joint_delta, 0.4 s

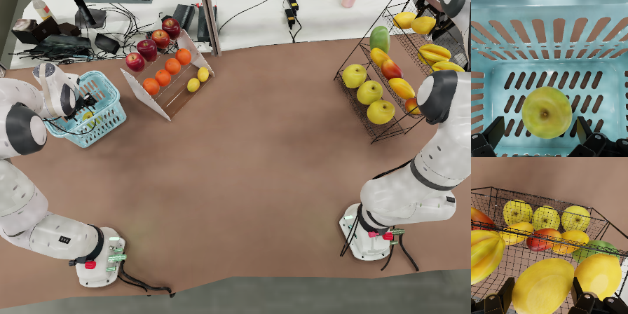R joints -13 14 -10 -78 1 95 -136, 608 -765 435, 5 -6 -100, 91 41 2, 69. L joints -21 18 28 -129 -2 155 -30, 576 628 108, 14 14 -98, 60 -80 -3, 89. Camera -160 -21 1158, 40 -2 -92, -9 -100 -2

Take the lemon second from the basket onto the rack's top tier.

R500500500500500500500460 L527516469494466536544500
